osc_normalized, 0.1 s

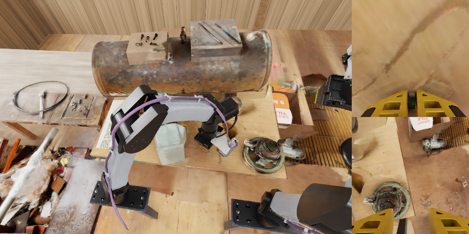R 254 -350 297, 43 -10 -90, -20 -98 1, 29. L 234 -56 12, -3 -5 -100, -85 53 0, 4. Camera -90 -20 694, 54 14 -83, 14 -99 -7

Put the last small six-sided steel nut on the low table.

[0.000, 0.000, 0.000, 0.000, 0.000, 0.000, 0.38, 0.004, -0.004, 0.079, -0.028, -0.022, 0.000, 1.00]
